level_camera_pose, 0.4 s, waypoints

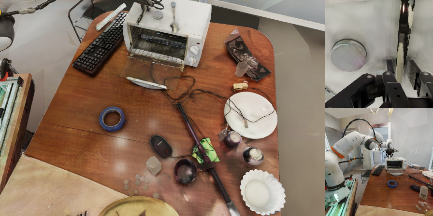R -74 617 810, 9 97 22, -92 0 39, 24. Camera 836, 0 89 45, 100 0 0
R482654453509597522408500539024

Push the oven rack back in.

R479640442511596527408499539024
